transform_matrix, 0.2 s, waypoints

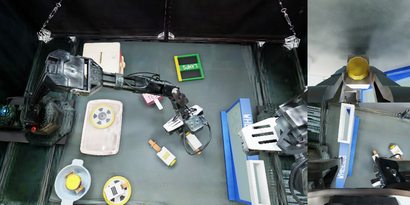R -124 -217 312, -19 -4 -98, -16 99 -1, 60. L -51 -102 35, -58 -39 -71, 57 -82 -1, 30. Camera -201 28 784, 36 2 -93, 4 -100 -1
right matrix: -0.970 -0.158 -0.187 -0.124 -0.153 0.987 -0.041 -0.217 0.191 -0.011 -0.982 0.312; gripper: 0.060
left matrix: 0.581 0.569 -0.583 -0.051 0.412 -0.822 -0.393 -0.102 -0.702 -0.012 -0.712 0.035; gripper: 0.030

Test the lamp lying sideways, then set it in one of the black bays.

right matrix: -0.962 -0.060 -0.266 -0.104 -0.038 0.995 -0.087 -0.195 0.270 -0.074 -0.960 0.328
left matrix: 0.587 0.589 -0.556 -0.050 0.430 -0.808 -0.402 -0.098 -0.686 -0.003 -0.728 0.067; gripper: 0.000
